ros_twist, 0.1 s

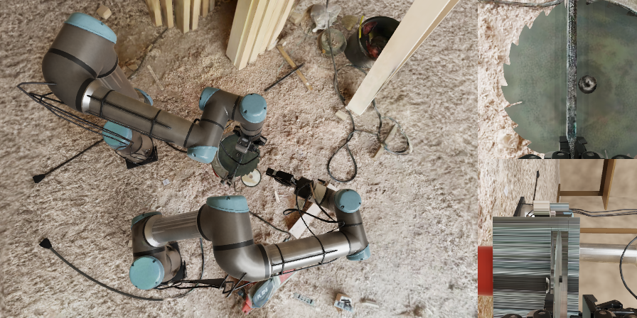R 537 -63 226, -72 69 -8, -6 4 100, 30. L 498 75 239, -1 -1 -100, -73 68 0, 8. Camera 370 -195 1172, 7 22 -97, 95 -30 0

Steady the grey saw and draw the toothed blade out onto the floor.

right_twist: {linear: {x: 0.002, y: 0.003, z: 0.000}, angular: {x: 0.00, y: 0.00, z: 0.00}}
right_gripper: {position: 0.030}
left_twist: {linear: {x: 0.000, y: 0.000, z: 0.000}, angular: {x: 0.00, y: 0.00, z: 0.00}}
left_gripper: {position: 0.000}
